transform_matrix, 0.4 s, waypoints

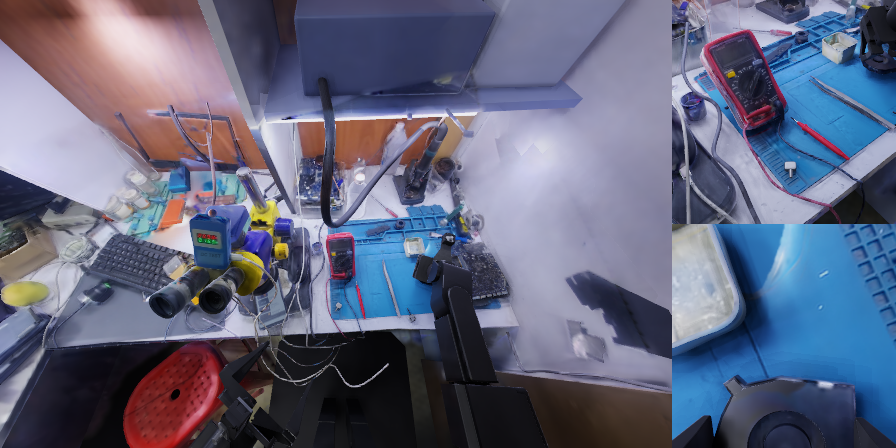R 433 -244 39, 43 -12 -90, -31 -95 -2, 56. L 192 112 202, 80 -50 -32, -53 -85 0, 100. Base. Camera 219 22 654, 51 2 -86, 3 -100 0
right matrix: 0.851 -0.308 0.425 0.433 -0.283 -0.951 -0.123 -0.244 0.442 -0.016 -0.897 0.039; gripper: 0.056
left matrix: 0.274 -0.529 0.803 0.192 -0.170 -0.848 -0.501 0.112 0.947 0.001 -0.323 0.202; gripper: 0.100
base: 0.000 0.000 0.000

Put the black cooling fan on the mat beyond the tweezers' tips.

right matrix: 0.851 -0.308 0.425 0.433 -0.283 -0.951 -0.123 -0.246 0.442 -0.016 -0.897 0.041; gripper: 0.016
left matrix: 0.274 -0.529 0.803 0.192 -0.170 -0.849 -0.501 0.113 0.947 0.001 -0.323 0.201; gripper: 0.099
base: 0.000 0.000 0.001
